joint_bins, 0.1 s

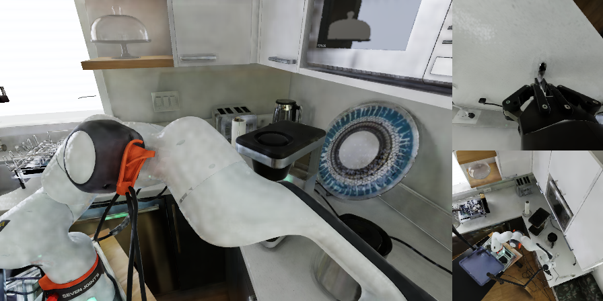R joints -48 44 -33 -89 63 121 -108, 289 -680 27, 47 -3 -88, 4 100 -2, 15. Camera 26 -571 601, 61 66 -44, 72 -69 -2

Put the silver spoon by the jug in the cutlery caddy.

128 127 128 128 127 127 129 1
